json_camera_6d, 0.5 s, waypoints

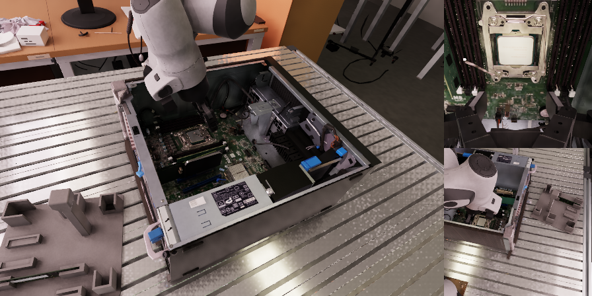R -39 -78 657, 23 51 83, -45 -70 55, 64. Camera 525, 12 -65 -75
{"arm": {"position": [-0.039, -0.078, 0.657], "rotation": [-0.861, 0.503, -0.067, -0.452, -0.700, 0.553], "gripper": 0.064}}

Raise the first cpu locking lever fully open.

{"arm": {"position": [-0.031, -0.067, 0.673], "rotation": [-0.814, 0.579, 0.031, -0.458, -0.674, 0.580], "gripper": 0.063}}
